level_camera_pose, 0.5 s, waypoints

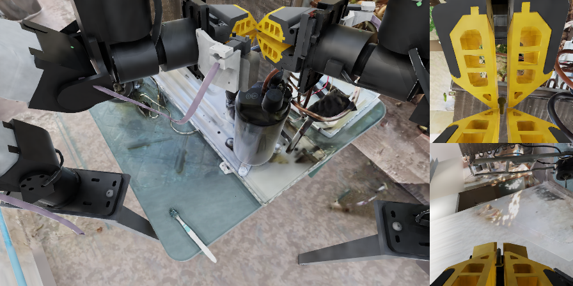R 54 253 298, -74 20 65, -2 95 -32, 6. L 30 254 306, 87 20 44, -5 95 -32, 4. Camera 722, -6 89 45, 100 7 0
R514563325426520565498595468006 L508564327587520544495595468004

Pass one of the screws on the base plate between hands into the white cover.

R514563324426520565498595468004 L507564326587520544495595468017
